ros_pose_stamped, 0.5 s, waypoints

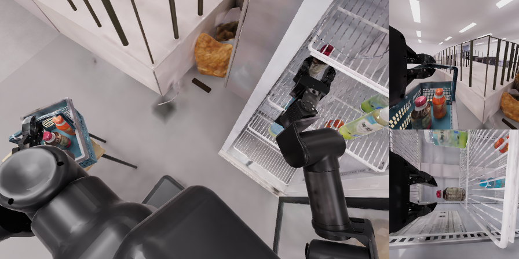R 680 1 406, 97 11 -21, -12 99 0, 52. L -43 633 298, 51 84 -18, -8 -17 -98, 15. Camera 123 51 937, 24 20 -95, 64 -77 0
right_pose: {position: {x: 0.6804, y: 0.0007, z: 0.4060}, orientation: {x: -0.048, y: 0.777, z: 0.035, w: 0.627}}
right_gripper: {position: 0.0515}
left_pose: {position: {x: -0.0430, y: 0.6327, z: 0.2979}, orientation: {x: -0.742, y: 0.203, z: -0.179, w: 0.613}}
left_gripper: {position: 0.0151}

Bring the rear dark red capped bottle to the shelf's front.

right_pose: {position: {x: 0.6796, y: 0.0017, z: 0.4051}, orientation: {x: -0.046, y: 0.778, z: 0.037, w: 0.626}}
right_gripper: {position: 0.0521}
left_pose: {position: {x: -0.1039, y: 0.6616, z: 0.2741}, orientation: {x: -0.760, y: 0.119, z: -0.111, w: 0.629}}
left_gripper: {position: 0.0000}
